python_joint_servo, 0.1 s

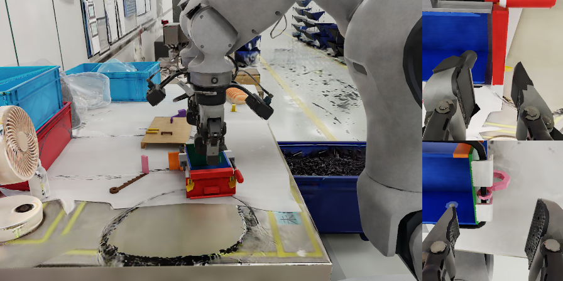R joints 45 -94 -55 -73 77 30 57, 458 -36 96, 0 0 -100, 14 -99 0, 62. L joints -48 -74 53 -91 99 -40 44, 434 126 97, -1 -4 -100, -16 99 -4, 28. Camera 447 791 400, -2 -93 -38, -100 2 0
right.servo_j([0.790, -1.648, -0.964, -1.272, 1.349, 0.516, 1.001])
right.gripper.move(0.062)
left.servo_j([-0.845, -1.287, 0.917, -1.580, 1.726, -0.690, 0.769])
left.gripper.move(0.028)

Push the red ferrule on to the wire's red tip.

left.servo_j([-0.851, -1.295, 0.926, -1.580, 1.750, -0.678, 0.786])
left.gripper.move(0.029)
